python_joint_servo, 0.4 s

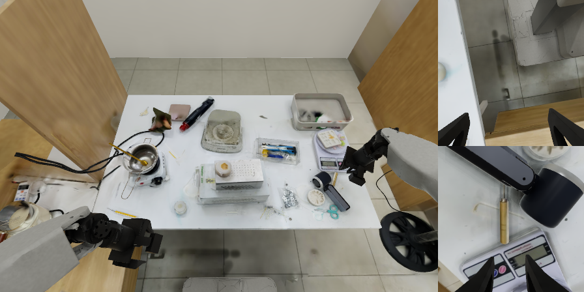R joints -25 -57 46 77 48 47 54, 534 -439 90, 2 12 -99, 46 88 12, 30. L joints -27 73 -16 -127 -8 22 55, 251 268 171, -6 -34 -94, -99 16 1, 74. Torso joints -158. Base. Head 0 58. Camera 160 59 856, 53 0 -85, -1 -100 0
right.servo_j([-0.437, -0.996, 0.811, 1.352, 0.843, 0.814, 0.934])
right.gripper.move(0.030)
left.servo_j([-0.474, 1.272, -0.283, -2.219, -0.142, 0.376, 0.957])
left.gripper.move(0.074)
torso.move(-0.158)
base.move(0.000, 0.000, 0.000)
head.move(0.000, 1.009)

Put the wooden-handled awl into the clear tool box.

right.servo_j([-0.464, -0.986, 0.901, 1.256, 0.921, 0.820, 0.731])
